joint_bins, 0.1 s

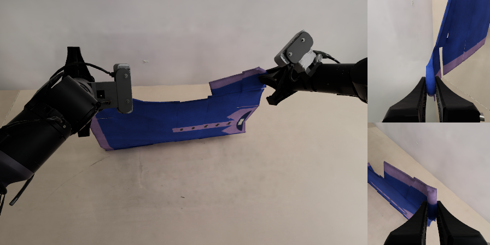R joints -9 92 -78 50 43 -78, 449 -199 297, 67 49 -56, 68 -70 19, 12. L joints -35 83 -82 44 64 43, 383 224 338, 74 26 -62, -64 2 -77, 12. Camera 9 28 704, 60 -3 -80, -5 -100 0

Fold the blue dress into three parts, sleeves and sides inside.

127 119 141 129 128 125 21 123 119 139 128 129 124 22
